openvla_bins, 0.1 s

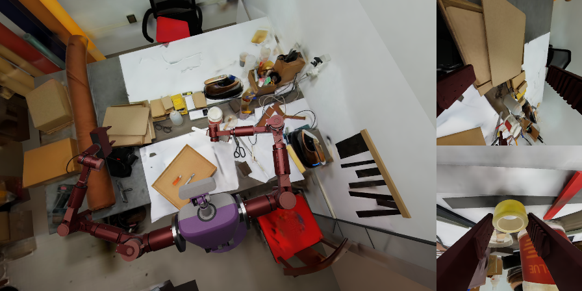R 19 -95 1435, 14 -20 97, -95 -31 7, 41. L -675 -69 1197, -2 -46 89, 1 -89 -46, 92. Camera 1417, 0 -23 -97

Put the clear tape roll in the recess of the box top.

117 129 109 126 124 116 0 128 128 128 128 128 128 255
